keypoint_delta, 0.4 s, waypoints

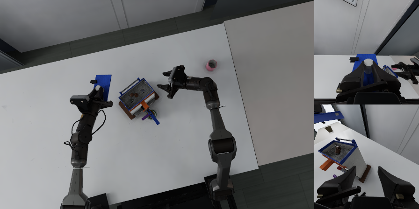R 21 1312 308, -82 53 22, 37 21 90, 61. L -245 1190 241, 20 36 91, 93 -35 -7, 22. Camera 1499, 0 99 15, 100 0 0

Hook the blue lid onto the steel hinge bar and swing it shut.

R500500500502501504498499496 L557482512580493443629486454
